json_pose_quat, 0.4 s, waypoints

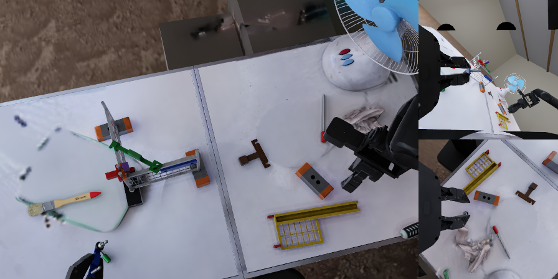R 295 -403 55, 0 4 -100, 63 -78 -3, 39. L 298 235 133, 75 -66 -10, -57 -56 -60, 14. Camera 150 21 1112, 32 -11 -94, -33 -94 0
{"right": {"position": [0.295, -0.403, 0.055], "rotation": [0.020, -0.943, -0.332, -0.005], "gripper": 0.039}, "left": {"position": [0.298, 0.235, 0.133], "rotation": [0.025, 0.576, -0.468, 0.670], "gripper": 0.014}}

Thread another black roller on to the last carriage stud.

{"right": {"position": [0.295, -0.425, 0.051], "rotation": [0.002, -0.944, -0.329, 0.001], "gripper": 0.040}, "left": {"gripper": 0.000}}
